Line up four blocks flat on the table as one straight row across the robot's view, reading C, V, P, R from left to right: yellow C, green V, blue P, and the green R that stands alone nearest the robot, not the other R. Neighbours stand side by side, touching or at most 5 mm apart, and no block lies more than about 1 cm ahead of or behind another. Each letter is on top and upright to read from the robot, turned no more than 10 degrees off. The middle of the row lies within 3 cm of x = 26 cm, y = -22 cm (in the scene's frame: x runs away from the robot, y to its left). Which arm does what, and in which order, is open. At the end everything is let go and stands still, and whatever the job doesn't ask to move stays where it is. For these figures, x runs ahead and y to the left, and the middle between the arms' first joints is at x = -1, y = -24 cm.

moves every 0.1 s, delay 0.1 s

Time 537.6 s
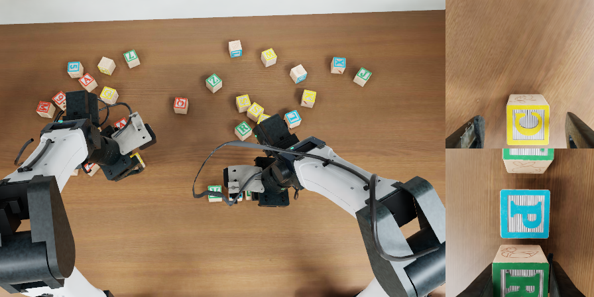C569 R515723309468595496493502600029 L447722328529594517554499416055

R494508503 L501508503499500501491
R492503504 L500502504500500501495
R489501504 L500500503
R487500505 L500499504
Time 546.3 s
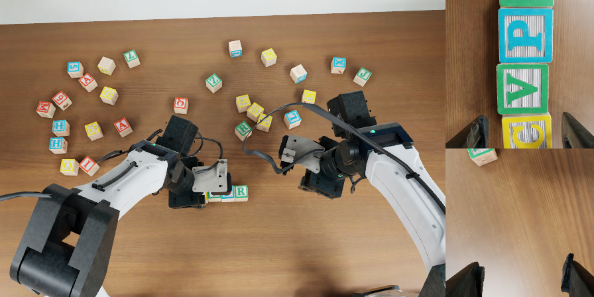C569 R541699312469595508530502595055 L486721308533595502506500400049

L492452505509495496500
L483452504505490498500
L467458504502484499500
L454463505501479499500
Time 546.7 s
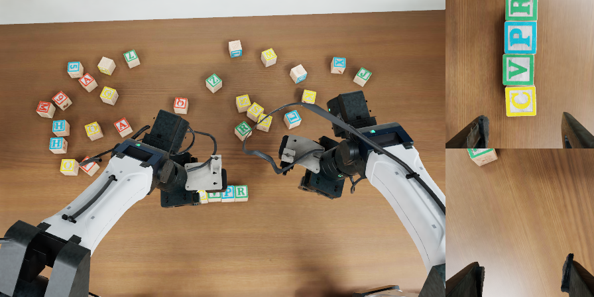C569 R541699312469595508530502595055 L482708307534594507512503401049

L446471504500478499507
L445477502500479499507
L450484502500482499500
L455488502500485499500
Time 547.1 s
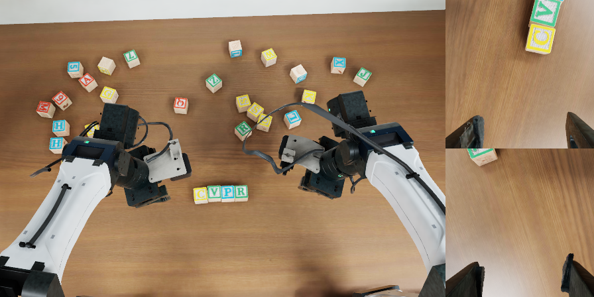C569 R541699312469595508530502595055 L463702308531595511537499407056

L468491502501490499500
L477493502502494500500
L489493501502497500500
L494493501
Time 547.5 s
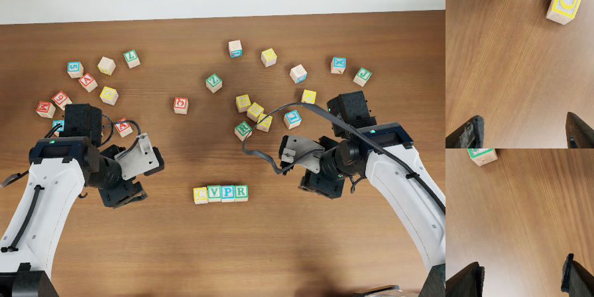C569 R541699312469595508530502595055 L454701308529595512545497411056

L497494502
L497494502
L498494501
L498495501
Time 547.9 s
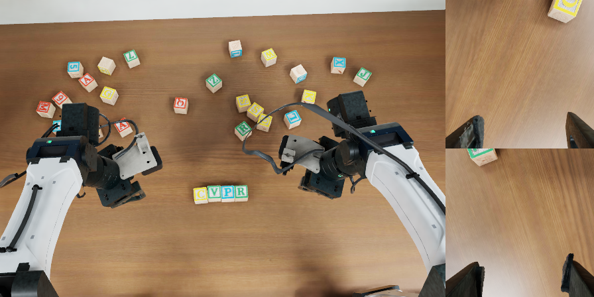C569 R541699312469595508530502595055 L454701308529595512546498411056

L499495501
L499496501
L500497500
hold
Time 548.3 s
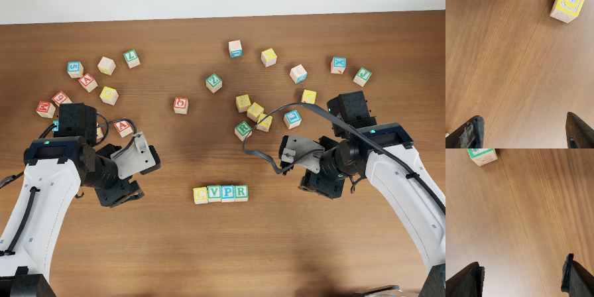C569 R541699312469595508530502595055 L453700308529595514546499411056

hold
hold
hold
hold
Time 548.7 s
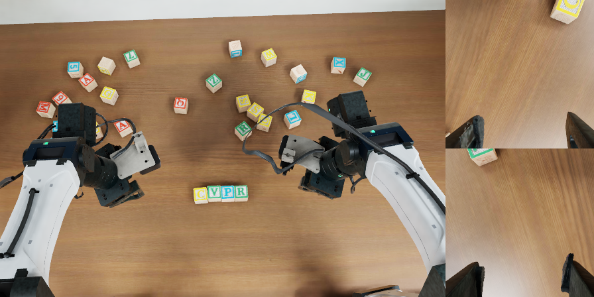C569 R541699312469595508530502595055 L453700308529595514546499411056

hold
hold
hold
hold
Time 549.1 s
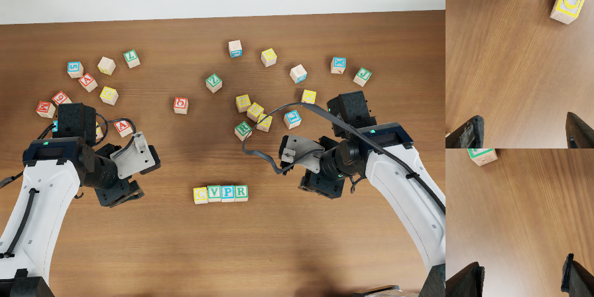C569 R541699312469595508530502595055 L453700308529595514546499411056

hold
hold
hold
hold
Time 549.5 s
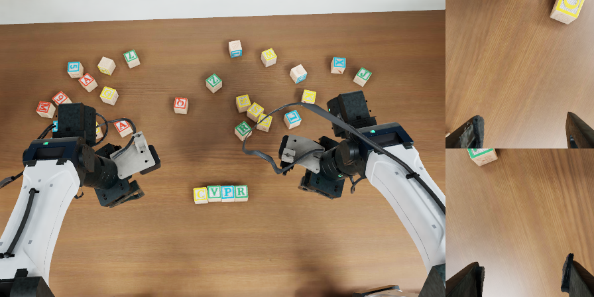C569 R541699312469595508530502595055 L453700308529595514546499411056

hold
hold
hold
hold
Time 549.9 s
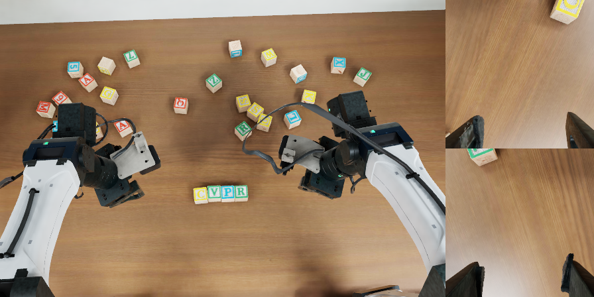C569 R541699312469595508530502595055 L453700308529595514546499411056

done
